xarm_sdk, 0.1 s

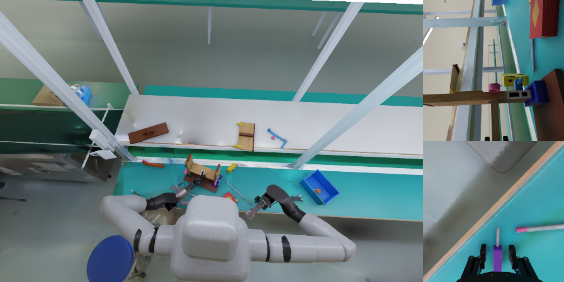R 230 -303 17, 0 1 -100, 73 69 0, 35. L 358 61 98, 67 -74 1, 1 0 -100, 20. Camera 12 8 1196, 49 1 -87, 6 -100 2
right.set_servo_cartesian([229.9, -302.9, 17.2, 180.0, -0.4, 133.3])
right.set_gripper_position(418)
left.set_servo_cartesian([358.4, 61.4, 98.5, -89.7, 0.3, -138.1])
left.set_gripper_position(243)

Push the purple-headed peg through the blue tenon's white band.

right.set_servo_cartesian([230.0, -303.1, 17.1, 180.0, -0.3, 133.2])
right.set_gripper_position(360)
left.set_servo_cartesian([358.5, 61.1, 98.4, -89.6, 0.3, -138.1])
